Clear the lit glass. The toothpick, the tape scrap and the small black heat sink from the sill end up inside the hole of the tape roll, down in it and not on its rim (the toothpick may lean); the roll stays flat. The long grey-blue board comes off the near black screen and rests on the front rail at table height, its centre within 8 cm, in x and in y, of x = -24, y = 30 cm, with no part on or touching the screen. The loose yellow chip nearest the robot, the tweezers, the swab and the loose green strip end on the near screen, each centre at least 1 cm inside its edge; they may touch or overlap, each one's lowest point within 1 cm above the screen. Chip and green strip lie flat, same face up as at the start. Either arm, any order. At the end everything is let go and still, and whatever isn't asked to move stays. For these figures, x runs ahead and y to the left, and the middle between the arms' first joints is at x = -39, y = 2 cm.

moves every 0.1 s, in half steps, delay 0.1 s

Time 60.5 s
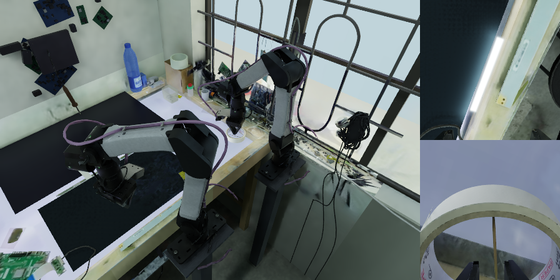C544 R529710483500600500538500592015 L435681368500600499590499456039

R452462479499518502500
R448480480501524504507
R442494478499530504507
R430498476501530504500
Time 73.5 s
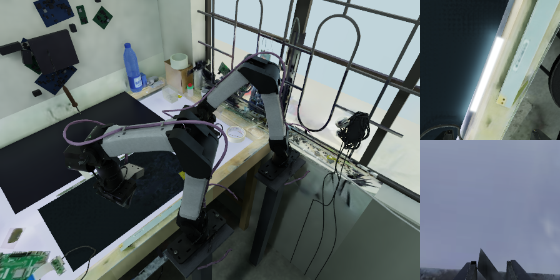C544 R498717456500600501563500578015 L435681368500600499590499456039

R507504498499500498495
R504504499501500498495
R504504499501500498495
R504498499501500498508
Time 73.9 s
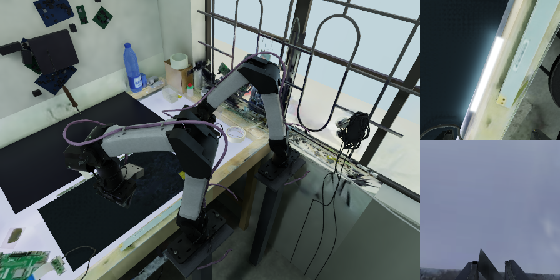C544 R498717457500600501563500578014 L435681368500600499590499456039

R504492499
R505476497
R505460497
R505444497
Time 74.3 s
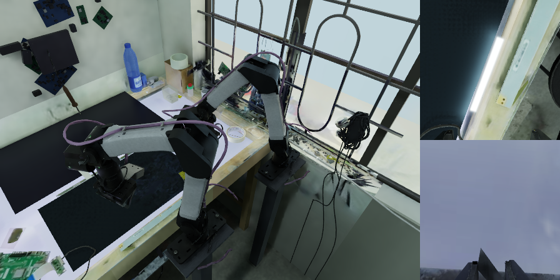C544 R498717456501600500563499578014 L435681368500600499590499456039

R500430500
R493428502
R494432500500500506500
R498448499
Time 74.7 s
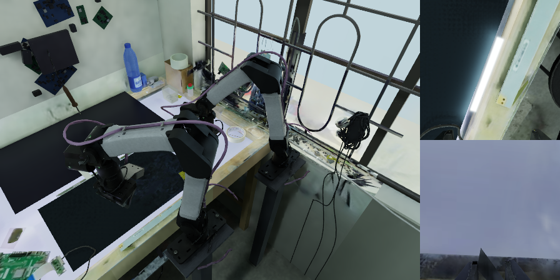C544 R499713456503600500563499578014 L435681368500600499590499456039

R500460500
R498464501
R495464503502500507500
R493464504502500507500
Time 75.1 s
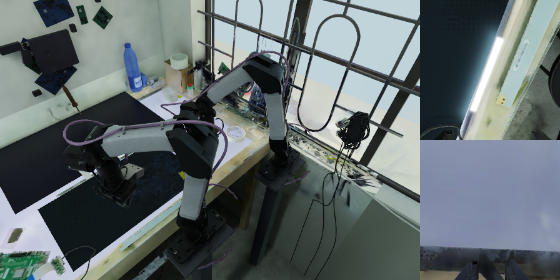C544 R499711456504600499563498578014 L435681368500600499590499456039

R493466504502500507500
R493470504502500507500
R495482503
R502494501
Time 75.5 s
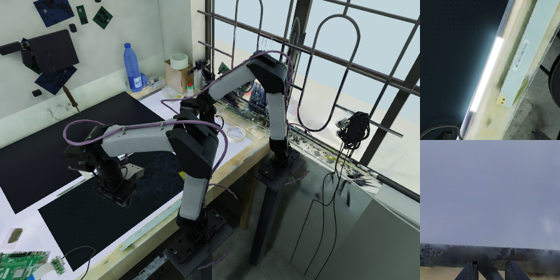C544 R498707456501600500563499578014 L435681368500600499590499456039

hold
hold
hold
hold
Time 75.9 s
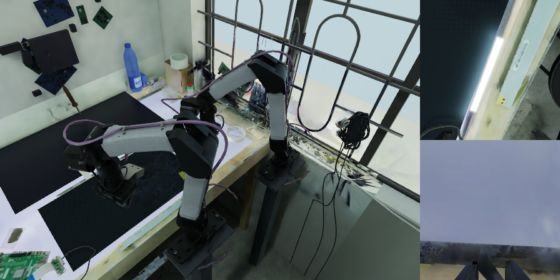C544 R499706456501600500563499578014 L435681368500600499590499456039

R520494517
R540486533
R563482547
R579488549
R584494547500496494500
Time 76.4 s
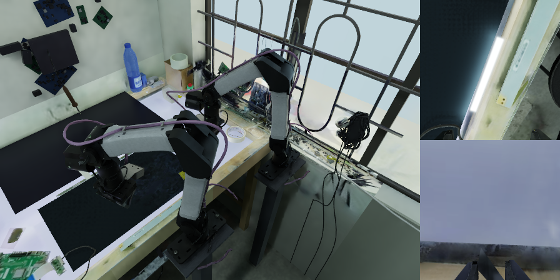C544 R503703462498600501565501576014 L435681368500600499590499456039

R583504544498494493500
R583510544497492495500
R583514544497492495500
R562514529499492496500
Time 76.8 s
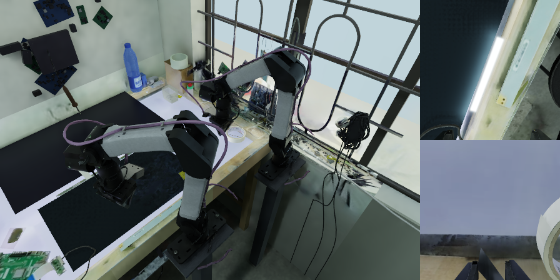C544 R516702471499600501567500574014 L435681368500600499590499456039

R557518532499490498500
R558522535499490498500
R557522534501492498500
R546532529501492498500
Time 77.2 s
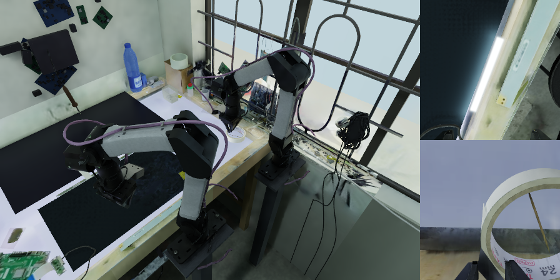C544 R526703477500600499567500574014 L435681368500600499590499456039

R531536520502490501500
R519534514502490501500
R512538508500494500500
R505540504
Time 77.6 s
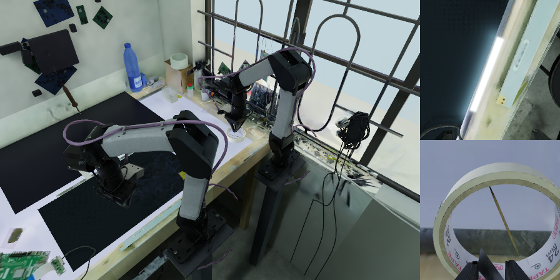C544 R530706481499600500566500575014 L435681368500600499590499456039

R507546498
R507544496
R507534496
R507532498
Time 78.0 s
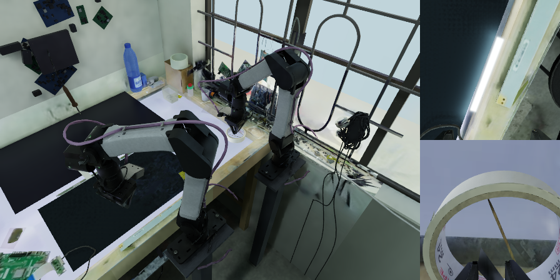C544 R530710481499600501565500576014 L435681368500600499590499456039

R507534498
R510538495
R510534495
R510528495
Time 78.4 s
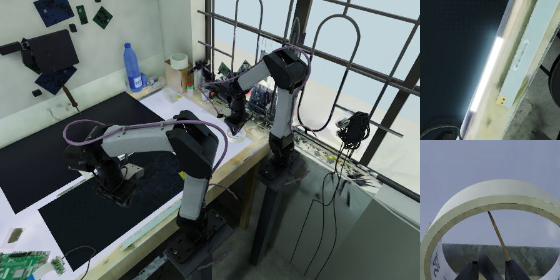C544 R530712482499600501565500576014 L435681368500600499590499456039

R509524497
R510524495497498495514
R513524491497498495513
R513522491497498495507
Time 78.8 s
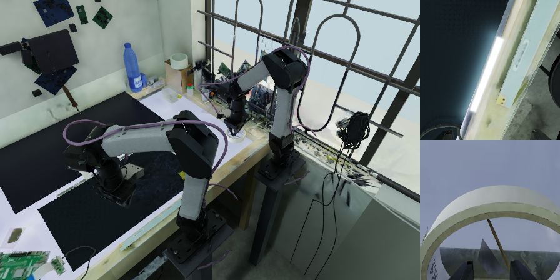C544 R530713482498600502565500576023 L435681368500600499590499456039

R511522491495498494500
R511518493
R508516494
R506510495
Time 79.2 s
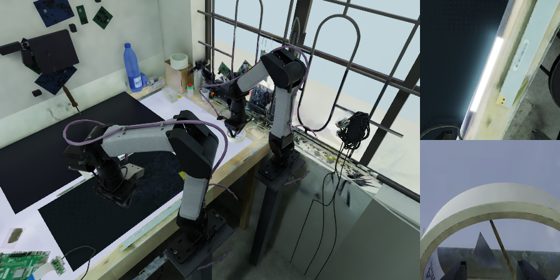C544 R530714481499600501564500577027 L435681368500600499590499456039

R504504499
hold
hold
hold
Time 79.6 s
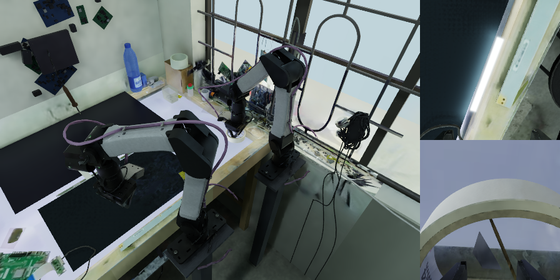C544 R531716481500600500564500577027 L435681368500600499590499456039

hold
R501482498
R500464500
R500444513505500497500
R496424532509500497500
R493428563519498491495
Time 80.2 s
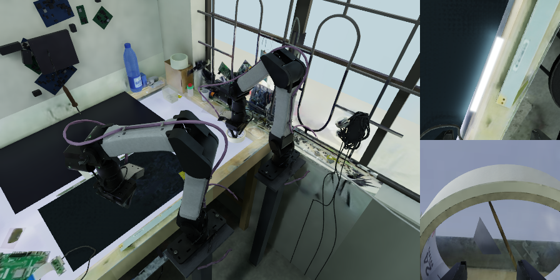C544 R531713481502600499564500577027 L435681368500600499590499456039

R497444579524496484495
R505466564520496483500
R509486567521494479495
R510496576522494477495
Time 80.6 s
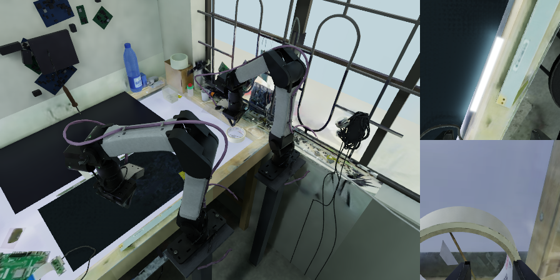C544 R530705492506599510563489577021 L435681368500600499590499456039

R504496595528494477495
R499492579526496485500
R495490584527494485495
R495490591530494484495
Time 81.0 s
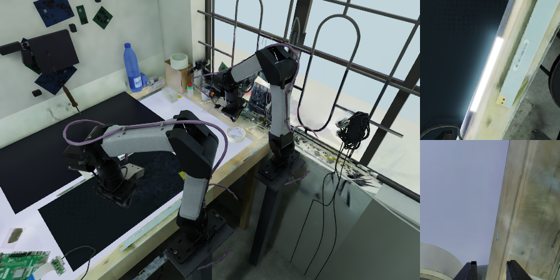C544 R531707501516597518558476577015 L435681368500600499590499456039

R492492602532494483495
R495490586527496485500
R496486576524496489500
R494484567524496491500
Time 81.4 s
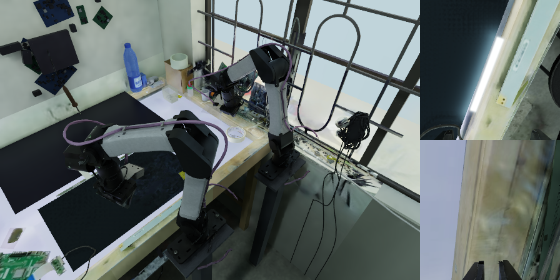C544 R531709511523593528554464576008 L435681368500600499590499456039

R495486565522496490500
R493488558519498491500
R494486553519498493500
R494486546516500495500
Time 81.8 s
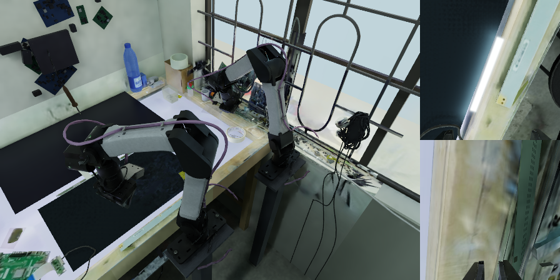C544 R531709518527590534550456575008 L435681368500600499590499456039

R495484543516500496495
R493486542516500496495
R494486540514500496500
R493486538514500496500
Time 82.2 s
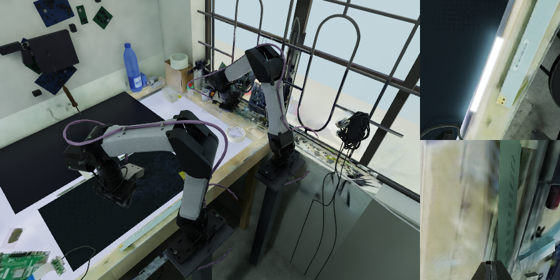C544 R531709522530587539548451573000 L435681368500600499590499456039

R492486533513500498500
R494486525511500499500
R494486521508500500500
R494486519508502500500
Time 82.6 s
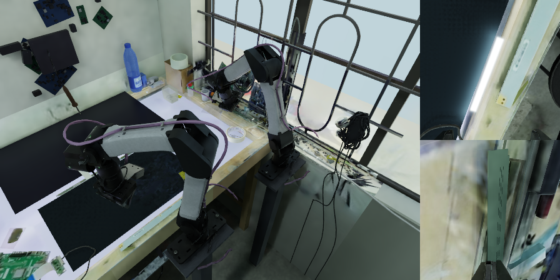C544 R531709524530586541547449572000 L435681368500600499590499456039

R494486519508502500500
R494486519508502500500
R495488515506502500500
R497494510
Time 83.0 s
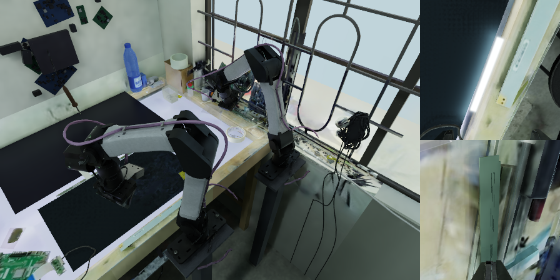C544 R530708526531585543547448571000 L435681368500600499590499456039

R499498504
hold
hold
hold
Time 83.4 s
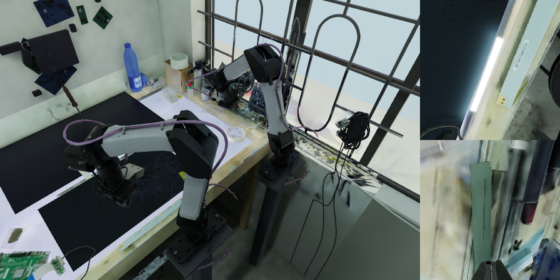C544 R530707527531585544546447571000 L435681368500600499590499456039

hold
R507504504
R514510510502500499500
R524518518504500499500
R531524522505500497500
R526524512
R523526507
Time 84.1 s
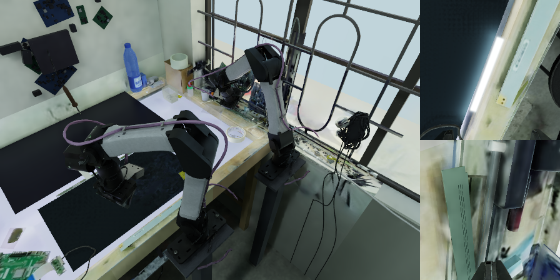C544 R533709530532583545549445568000 L435681368500600499590499456039

R517524505501496496500
R520524504499496496500
R518526501
R515526500499498496500
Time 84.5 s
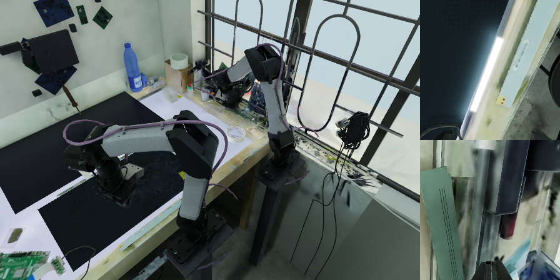C544 R535711532532583547548444567000 L435681368500600499590499456039

R511526497
R511526493
R509524492
R509522492
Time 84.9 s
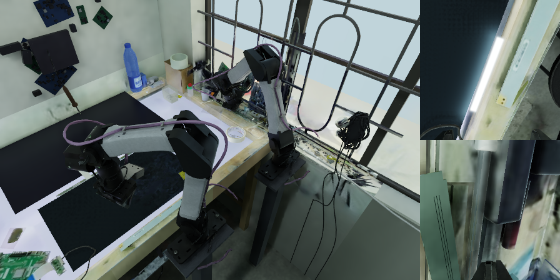C544 R536713533533582547548443566000 L435681368500600499590499456039

R507518492
R507516490
R509514490
R510512488
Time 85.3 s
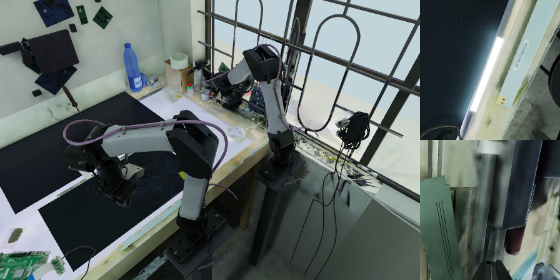C544 R536714534533582548548442566000 L435681368500600499590499456039

R510512488497498497500
R508512488495498496500
R507508492
R503504497
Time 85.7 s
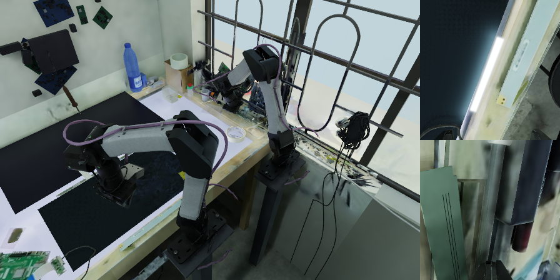C544 R537716533533582547547443567000 L435681368500600499590499456039

R503502497
R501502496
R501502496
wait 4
R498502493498496499500
R493502489498492501500
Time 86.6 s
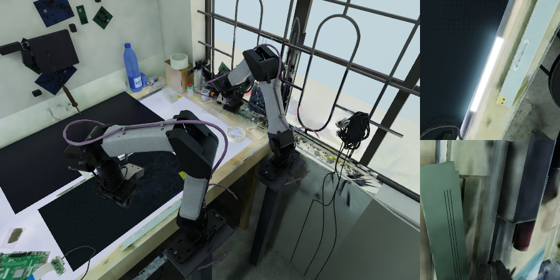C544 R537716532533582546547443568000 L435681368500600499590499456039

R486502483493484504500
R480498477491478508500
R471500466483470514500
R464496460480462517500
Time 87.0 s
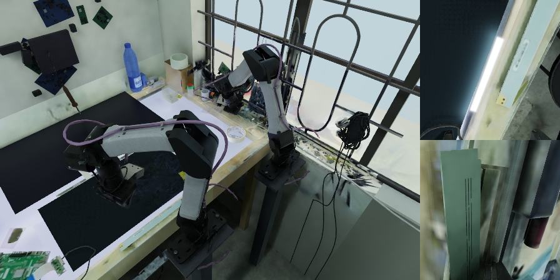C544 R538717531532582547542443571000 L435681368500600499590499456039

R458498454474456517500
R452502444471450520500
R451502441469448518500
R454504438469448518500
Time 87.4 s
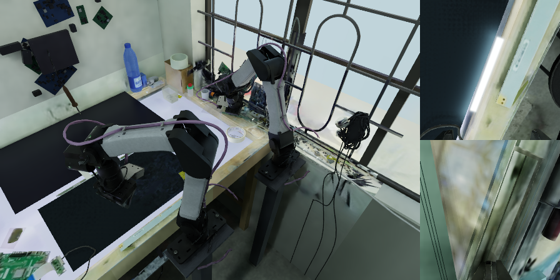C544 R536716527522587545531450581000 L435681368500600499590499456039

R459500443473452515500
R463496445475456513500
R468484453479466513500
R474472461483474509500
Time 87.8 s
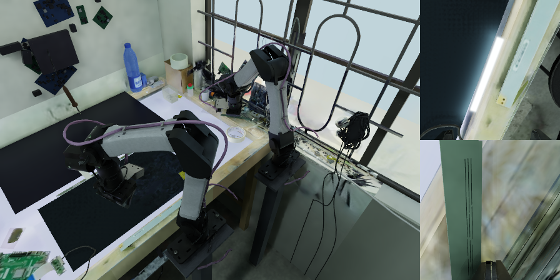C544 R533716522512591540517458589000 L435681368500600499590499456039

R477456472489482509500
R477440485495488509500
R476436495499492510500
R474438503501494511500
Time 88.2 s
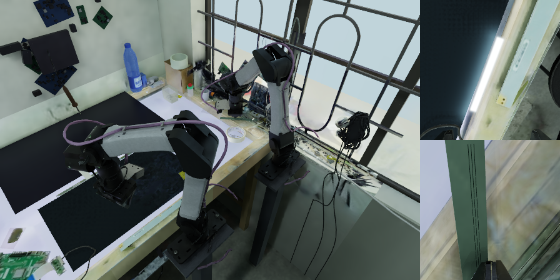C544 R533715516509594533509466594000 L435681368500600499590499456039

R475452505503494511500
R476464503503494511500
R476468503503496509500
R475470505503496509500
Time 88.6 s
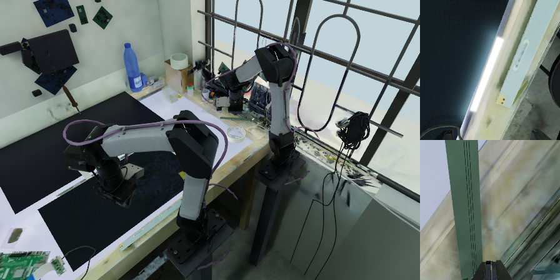C544 R533711516509594532508467594000 L435681368500600499590499456039

R475470507505496512500
R474468509505496512500
R478470510507496511500
R483478509504498507500
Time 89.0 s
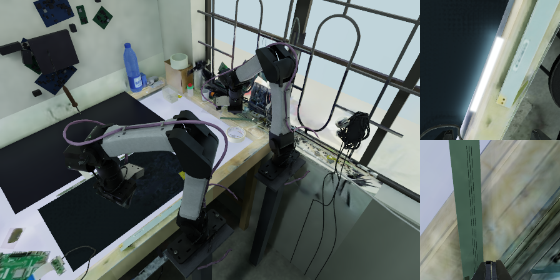C544 R531709516506594532508467594000 L435681368500600499590499456039

R491492503
hold
R501506496
R503506497
